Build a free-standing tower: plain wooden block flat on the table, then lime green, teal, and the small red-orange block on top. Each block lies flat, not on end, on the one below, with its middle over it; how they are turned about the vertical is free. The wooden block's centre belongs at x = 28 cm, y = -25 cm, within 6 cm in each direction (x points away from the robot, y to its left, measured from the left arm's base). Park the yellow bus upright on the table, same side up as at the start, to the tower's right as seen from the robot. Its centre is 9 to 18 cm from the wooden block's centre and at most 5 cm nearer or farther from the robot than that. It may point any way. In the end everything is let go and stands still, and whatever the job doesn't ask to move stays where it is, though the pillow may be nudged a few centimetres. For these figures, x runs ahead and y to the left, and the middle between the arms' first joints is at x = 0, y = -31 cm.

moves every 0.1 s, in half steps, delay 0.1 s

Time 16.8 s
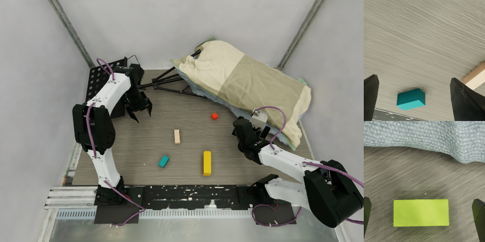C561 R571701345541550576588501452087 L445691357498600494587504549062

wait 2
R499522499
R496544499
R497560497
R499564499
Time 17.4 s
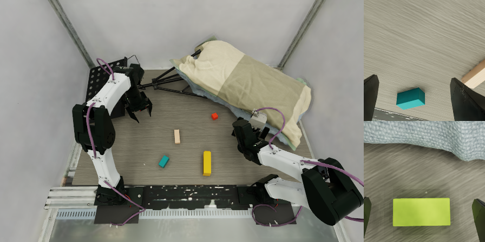C561 R571704344541551576588500452087 L445690357499600494587504549062

R497534506504500504493
R494508514508500506493
R496502507504500504487
R496502504503498503492
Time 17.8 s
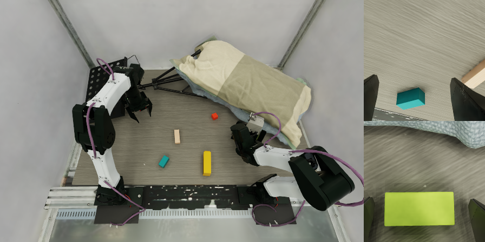C561 R571710344541551576588499452081 L445690357499600494587504549062

R499504501501498501486
R500504500500498503491
R500504500499498501468
R497504500499498501474
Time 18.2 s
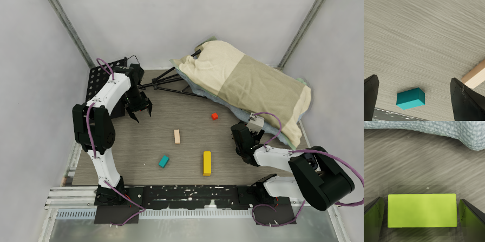C561 R570710345541550577588501452065 L445690357499600494587504549062

R500504500499500501482
R500502500500500500490
R501502499499500499490
R501502499499500499490
